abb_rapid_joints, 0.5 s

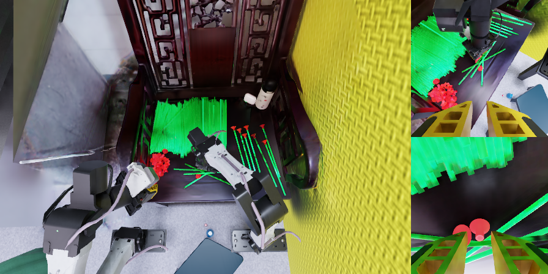R joints 33 109 72 -53 0 48, 283 -44 29, 0 0 -100, -26 -97 0, 24. L joints -6 52 71 -77 33 39, 172 121 281, 39 -58 -71, -82 -57 2, 13. Camera 75 -45 906, 36 1 -93, -1 -100 -2
T_ROB_R: MoveAbsJ [33.0,108.8,72.0,-53.3,0.5,48.2], vmax, fine, tool0;
T_ROB_R: g_MoveTo 23.7;
T_ROB_L: MoveAbsJ [-6.4,51.8,70.9,-77.2,32.9,38.6], vmax, fine, tool0;
T_ROB_L: g_MoveTo 12.7;

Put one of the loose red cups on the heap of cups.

T_ROB_R: MoveAbsJ [32.8,108.8,71.7,-52.9,0.5,48.0], vmax, fine, tool0;
T_ROB_R: g_MoveTo 0.0;
T_ROB_L: g_MoveTo 12.5;
